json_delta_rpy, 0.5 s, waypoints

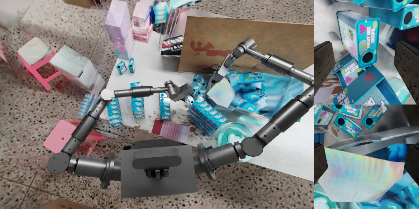R 479 -427 287, 3 5 -100, 80 -60 0, 78. L 401 -255 136, -3 -52 -85, 24 -83 50, 60. Camera -4 -3 1340, 29 -2 -96, -8 -100 0

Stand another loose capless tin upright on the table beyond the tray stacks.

{"right": {"position": {"x": 3.0, "y": -0.4, "z": 2.1}, "rotation": {"roll": -0.1, "pitch": -0.4, "yaw": 0.1}}, "left": {"position": {"x": -3.7, "y": -26.0, "z": -40.5}, "rotation": {"roll": 0.1, "pitch": 0.7, "yaw": -0.3}, "grip": 0.76}}
